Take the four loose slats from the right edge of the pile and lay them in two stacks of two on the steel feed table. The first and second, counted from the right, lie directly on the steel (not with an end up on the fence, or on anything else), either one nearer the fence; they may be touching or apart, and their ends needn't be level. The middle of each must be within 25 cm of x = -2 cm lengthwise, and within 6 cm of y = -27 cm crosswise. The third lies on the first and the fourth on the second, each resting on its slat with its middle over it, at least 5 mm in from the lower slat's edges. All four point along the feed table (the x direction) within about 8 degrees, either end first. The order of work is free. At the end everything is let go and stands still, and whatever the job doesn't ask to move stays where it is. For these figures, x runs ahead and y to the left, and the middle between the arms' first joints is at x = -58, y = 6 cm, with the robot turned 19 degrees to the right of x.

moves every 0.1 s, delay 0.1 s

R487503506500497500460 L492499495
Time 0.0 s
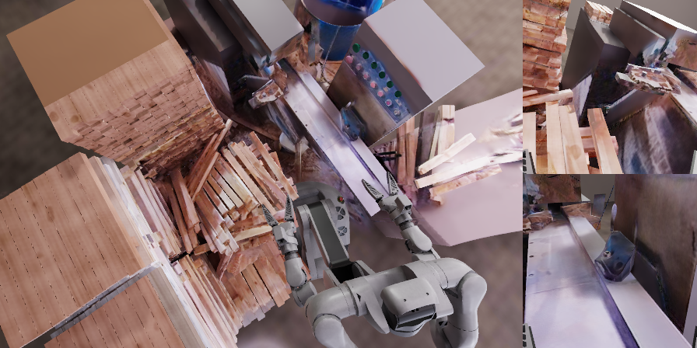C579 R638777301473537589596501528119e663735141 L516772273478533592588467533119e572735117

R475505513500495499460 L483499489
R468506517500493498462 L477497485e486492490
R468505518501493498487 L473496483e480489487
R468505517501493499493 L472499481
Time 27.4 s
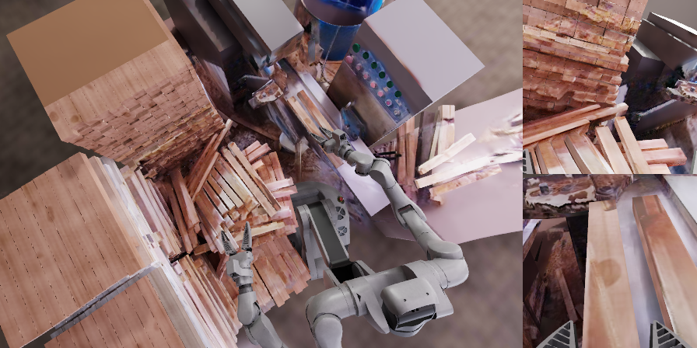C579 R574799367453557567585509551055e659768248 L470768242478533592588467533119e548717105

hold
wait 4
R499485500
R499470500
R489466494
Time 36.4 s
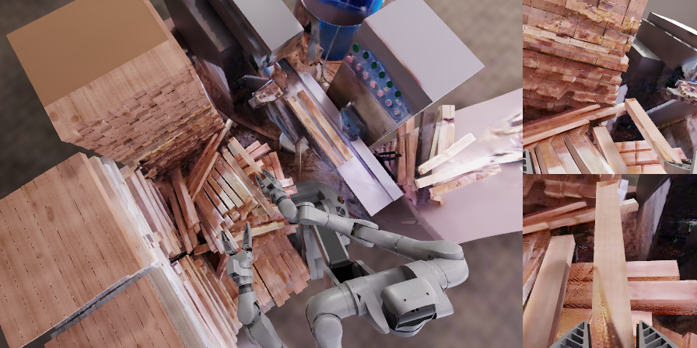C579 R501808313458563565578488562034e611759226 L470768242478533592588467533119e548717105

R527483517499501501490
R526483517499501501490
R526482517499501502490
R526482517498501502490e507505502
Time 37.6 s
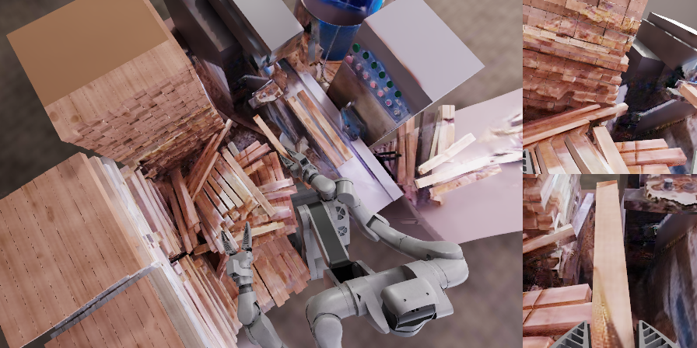C579 R532788334456564562582501558034e621763235 L470768242478533592588467533119e548717105

R526486519499501503490
R530489522500501502490
R531492523499501502490
R532495524499502501490
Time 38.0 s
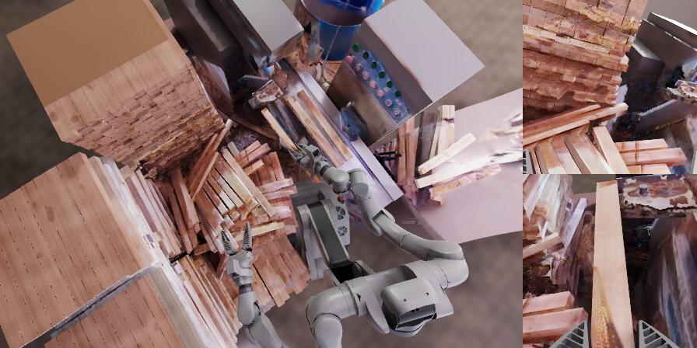C579 R543784341453564561582507557034e627764241 L470768242478533592588467533119e548717105

R531497524499502501490
R530498523499501502490
R530498522499501502490
R530498522499501502490
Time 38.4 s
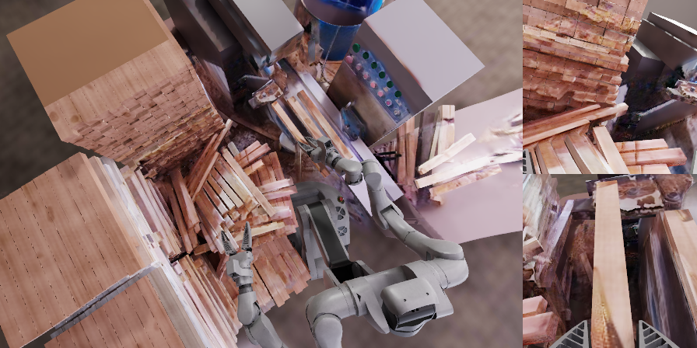C579 R554784349453564560583510555034e634764248 L470768242478533592588467533119e548717105

R529498521
R530499521500501501490e535497519
R530499521499501502490e539495519
R534498526
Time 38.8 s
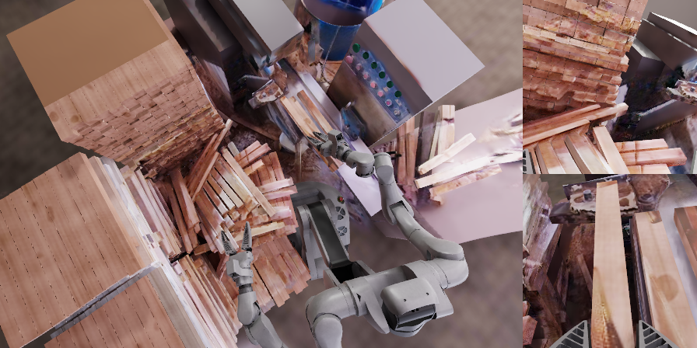C579 R565784356451564559583513554034e645764254 L470768242478533592588467533119e548717105

R533497525
R531497523
R532497524e540487515
R532499525e542486514
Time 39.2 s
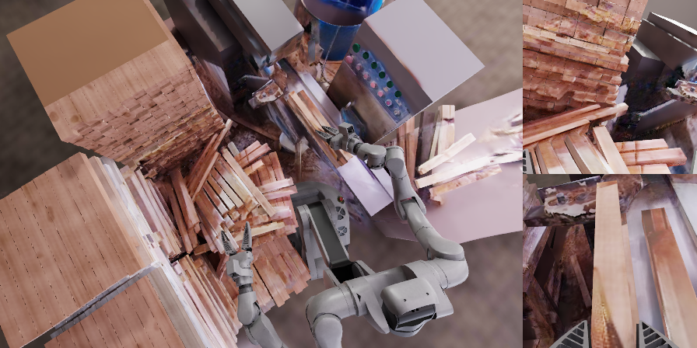C579 R578784365451564559583514554034e658760260 L470768242478533592588467533119e548717105

R529500522
R522500517
R513506511
R508509508e520494501
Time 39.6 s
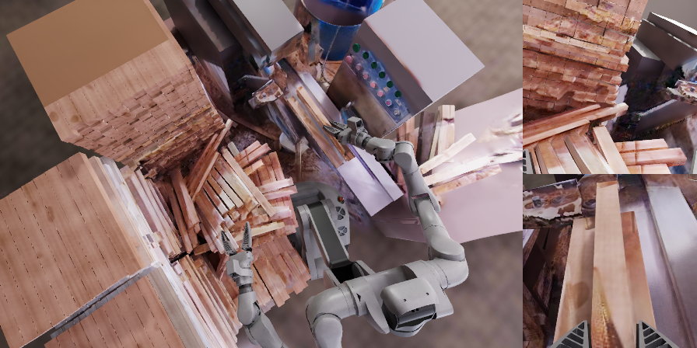C579 R586785371451564559583514553034e668757262 L470768242478533592588467533119e548717105

R505511505e520494500
R507506507
R504504506
R503504504
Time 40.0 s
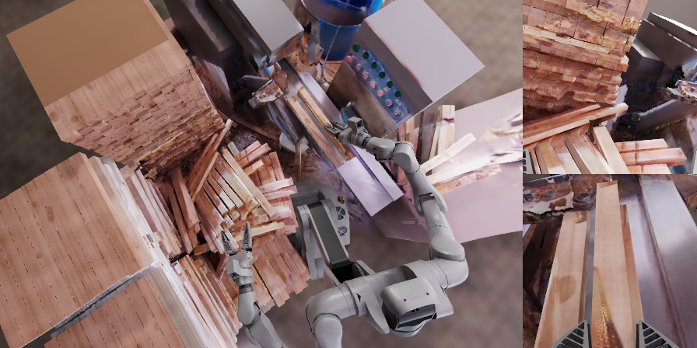C579 R588789372451564560584514553034e673756262 L470768242478533592588467533119e548717105

R503505503
R502505502
R501506502e507498500
R501506502e507498500
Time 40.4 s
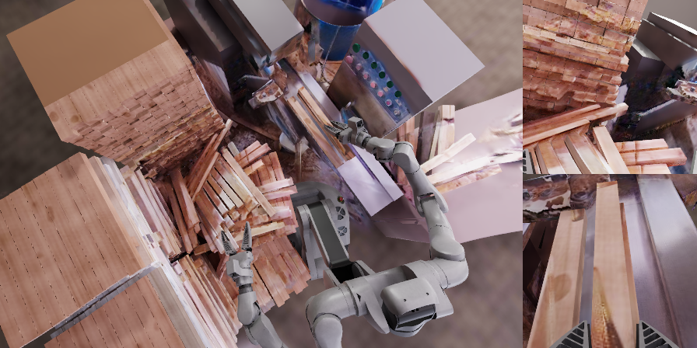C579 R588791373452564560584514553034e674756262 L470768242478533592588467533119e548717105

R501502503
R499499502500500501514
R499499501500500501510
R499498501500500501509
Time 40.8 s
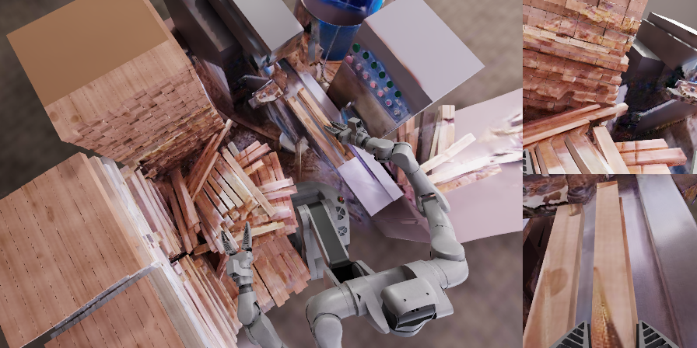C579 R589792373452564560584514553042e676755262 L470768242478533592588467533119e548717105

hold
hold
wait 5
R500484501
R500470501
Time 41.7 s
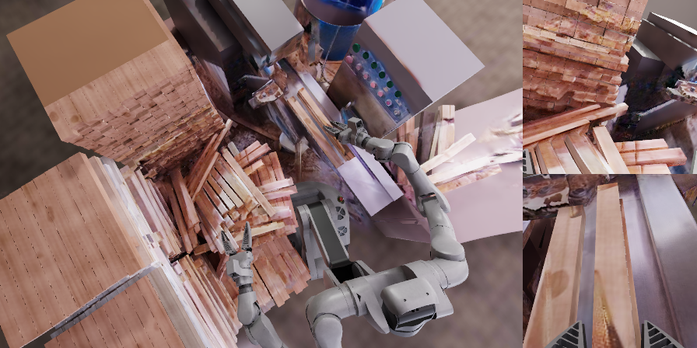C579 R589791373451564559584515553042e675755262 L470768242478533592588467533119e548717105

R490469494501499498519
R479476486501498498519
R471485481501498498511
R470491480501498498500e490500503
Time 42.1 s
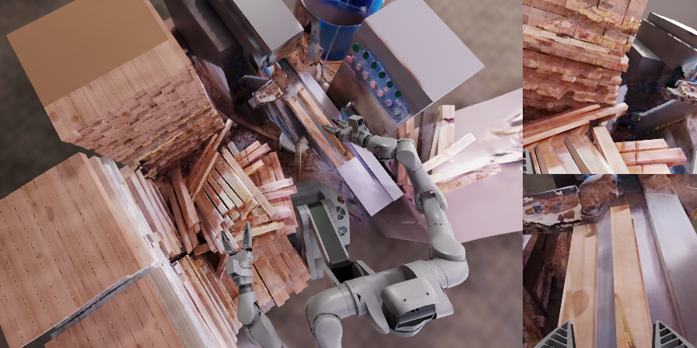C579 R583780370452564560584513553061e671754266 L470768242478533592588467533119e548717105

R467498476501497498500e493500502
R471497481502498498500
R471501478502498498500
R471504474502498498500
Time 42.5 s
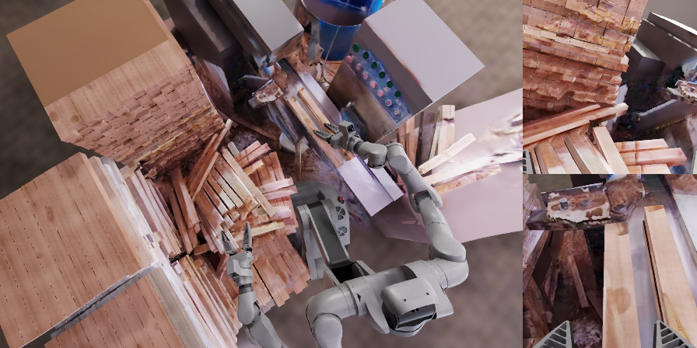C579 R573779363452565560583510556061e667754266 L470768242478533592588467533119e548717105

R473507470501498498500
R474510468500497498500e494506494
R476510468501497497500e496505495
R480507472502498497500
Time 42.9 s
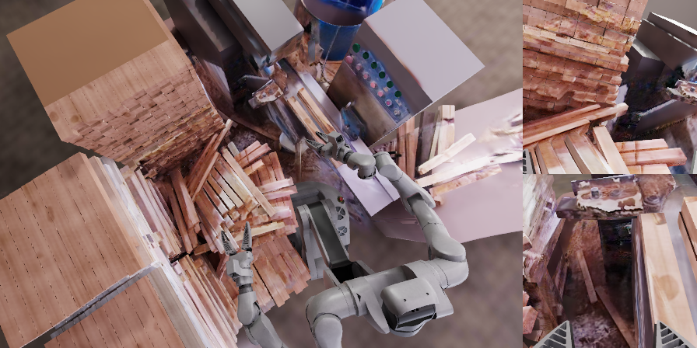C579 R563782351453565559581506558061e662758263 L470768242478533592588467533119e548717105

R479507471502498498500
R478511468501497498500
R481511468501498497500
R481513466501498495500
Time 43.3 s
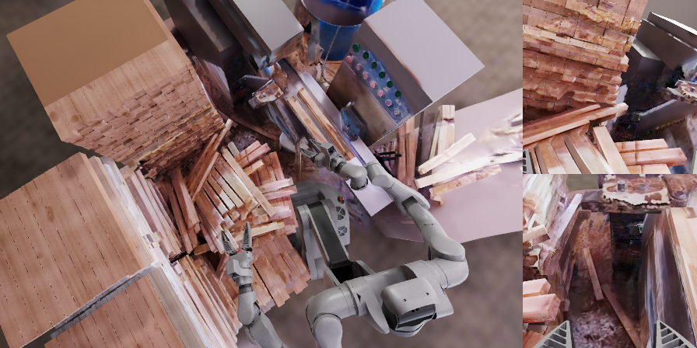C579 R556782342453563562580500561061e654763255 L470768242478533592588467533119e548717105

R476523452498497496500e441521441
R473520451498496497500
R480512465501497497500
R482511467501497496500
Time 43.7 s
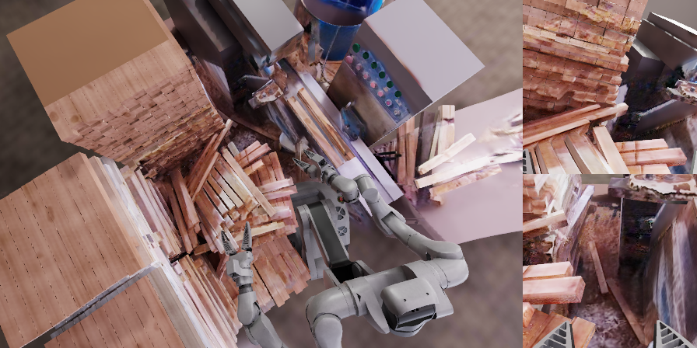C579 R547789327453565560577497564061e638769238 L470768242478533592588467533119e548717105

R483511468501498496500
R483511468501498495500
R482511467500498495500
R483511468500498496500
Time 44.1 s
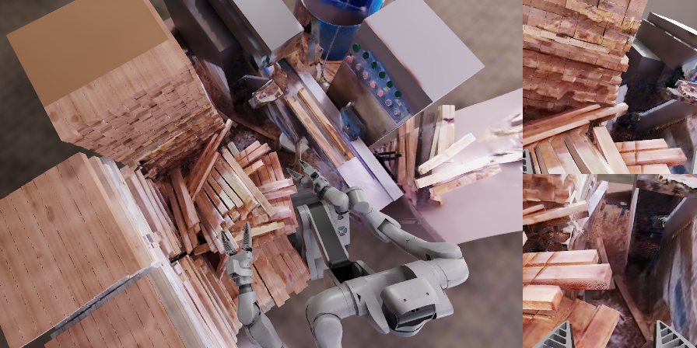C579 R540793316453565560575493566061e635771230 L470768242478533592588467533119e548717105

R483511468500498495500
R483511468501498495500
R483511467501497496500
R483511467501497496500
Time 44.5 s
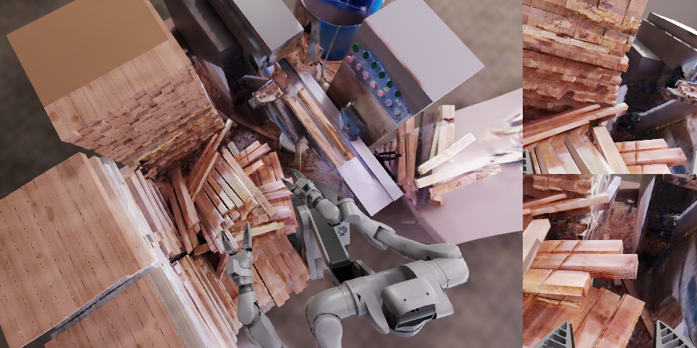C579 R533796304454565560572488568061e631771221 L470768242478533592588467533119e548717105

R484511469501498496500
R483511469501498497500
R482510469501498497500
R483510470502499498500e491495472
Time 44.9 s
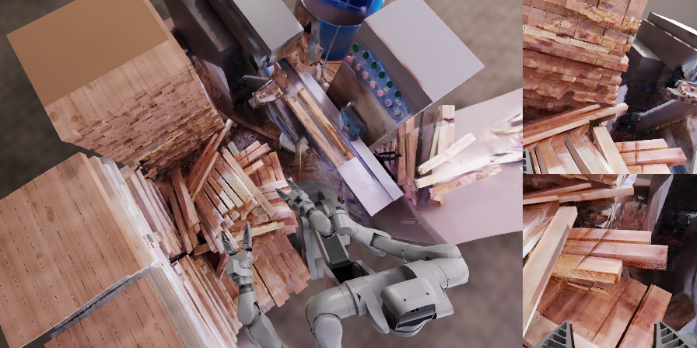C579 R526800292455566560569484570061e628770213 L470768242478533592588467533119e548717105

R482509468501499498500e492494471
R481511465500498498500
R482510469
R483511472502499499500e494493475
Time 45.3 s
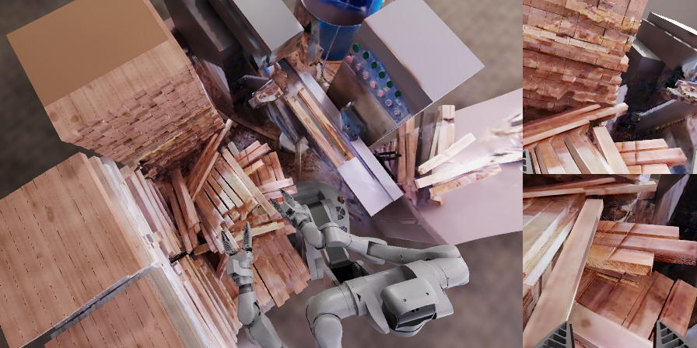C579 R518805278455567560567480572061e625768203 L470768242478533592588467533119e548717105

R490506483e494493477
R496503489e497496490 Le500500500
R494506489
R494506490e498499501 Le500500500
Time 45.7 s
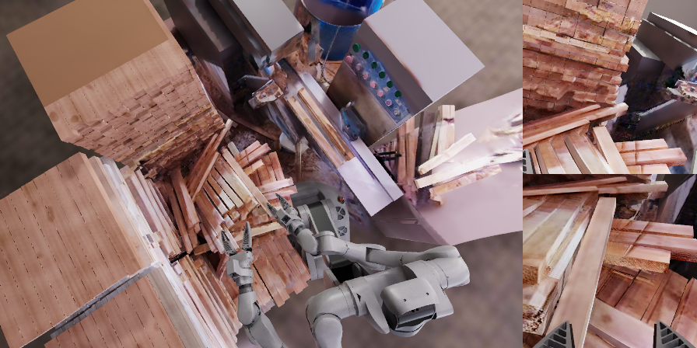C579 R515807273455566561566479572061e624767198 L470768242478533592588467533119e548717105

R493507488500500499500
R491506488
R492504490
R495505495
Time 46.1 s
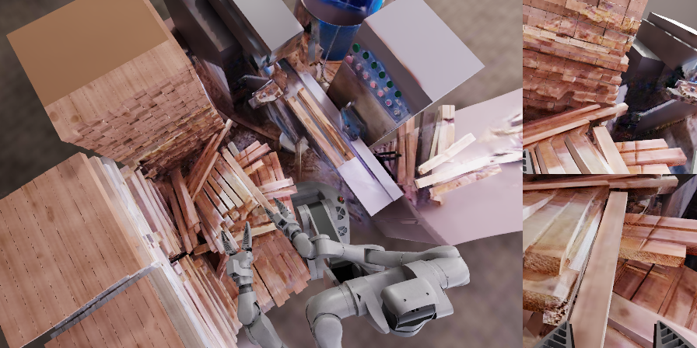C579 R511810269456567560566479572061e624766197 L470768242478533592588467533119e548717105

R496507496
R496507496
R496505497
R496503498
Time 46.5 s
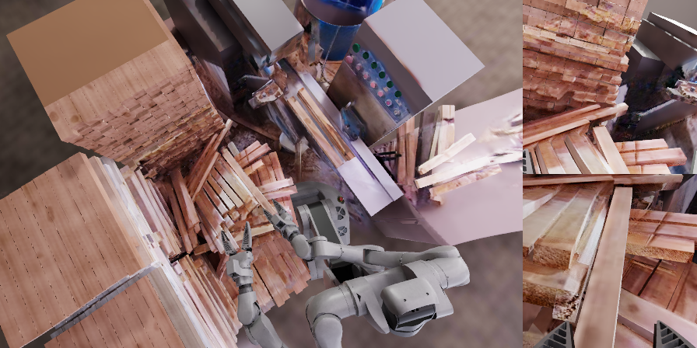C579 R510814267456567560566479572061e623766197 L470768242478533592588467533119e548717105

R496502498
R496501498
R496501499
R497502499
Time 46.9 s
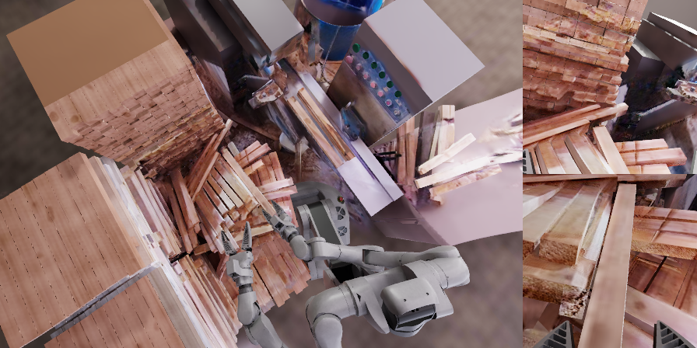C579 R509816266456567560566479572061e623766197 L470768242478533592588467533119e548717105

R497500499
R498499500
R499497501
R499497501
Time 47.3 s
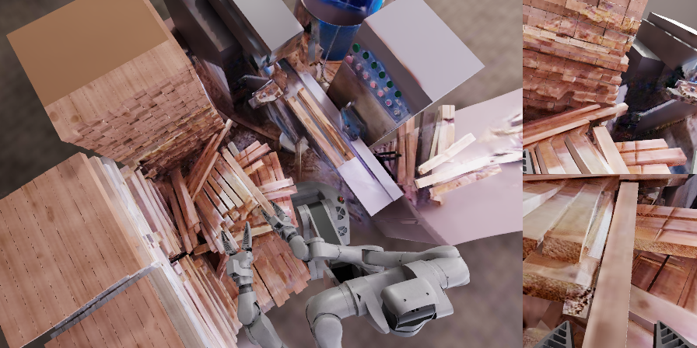C579 R508817266456567560566479572061e623766197 L470768242478533592588467533119e548717105

R499497500
R499497500
R500498500
hold
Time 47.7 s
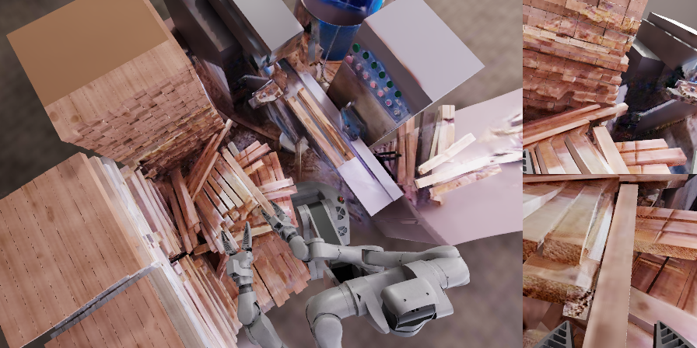C579 R508816266456566560566479572061e623766197 L470768242478533592588467533119e548717105

hold
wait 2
R497511505501499499500
R493522510502499498500
R495528509e497498500
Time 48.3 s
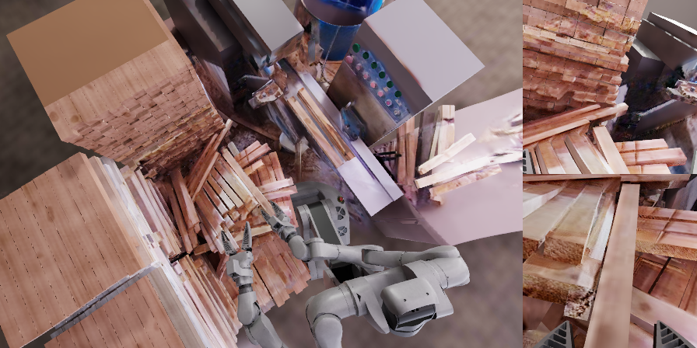C579 R507819267456566561566478572061e623766197 L470768242478533592588467533119e548717105

R498528504e500498494
R500523498
R502515499
R509506508499500500500
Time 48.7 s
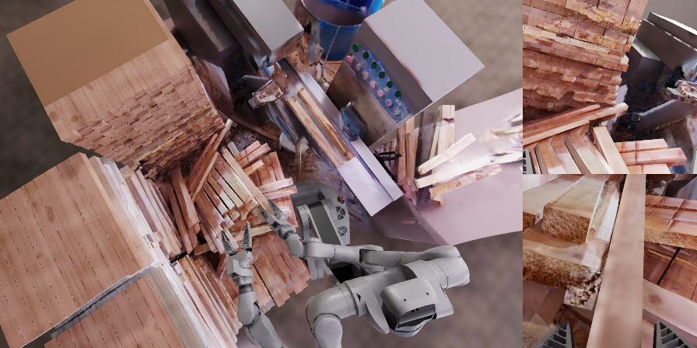C579 R506827268456566561565476572061e623766198 L470768242478533592588467533119e548717105

R517503515499498500500
R521502519
R523503520500497499500e519510507
R522502518500497499500e520510508
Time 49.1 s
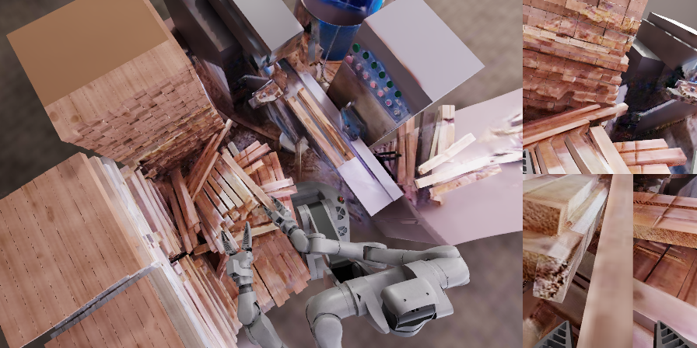C579 R511827274454565560563477574061e628769200 L470768242478533592588467533119e548717105

R524503518500498499500
R515504511
R507503506
R499488502
